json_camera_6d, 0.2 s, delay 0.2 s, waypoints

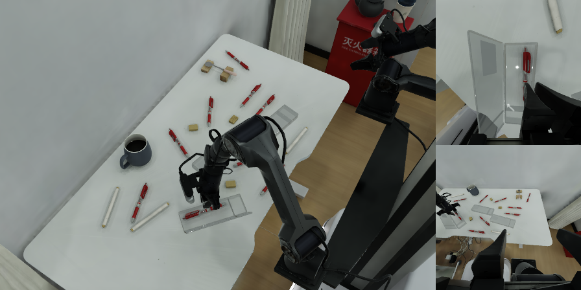R 427 -271 1267, -68 12 72, 45 -71 54, 100. L -39 178 1317, -17 68 71, -32 -72 62, 16. Camera 1232, 0 -58 -82
{"right": {"position": [0.427, -0.271, 1.267], "rotation": [-0.575, -0.695, -0.431, 0.448, -0.709, 0.545], "gripper": 0.100}, "left": {"position": [-0.039, 0.178, 1.317], "rotation": [-0.932, 0.127, -0.340, -0.322, -0.718, 0.616], "gripper": 0.016}}

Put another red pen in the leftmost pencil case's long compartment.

{"right": {"position": [0.427, -0.271, 1.267], "rotation": [-0.575, -0.695, -0.431, 0.448, -0.709, 0.545], "gripper": 0.100}, "left": {"position": [0.007, 0.129, 1.329], "rotation": [-0.935, 0.117, -0.335, -0.315, -0.709, 0.631], "gripper": 0.023}}
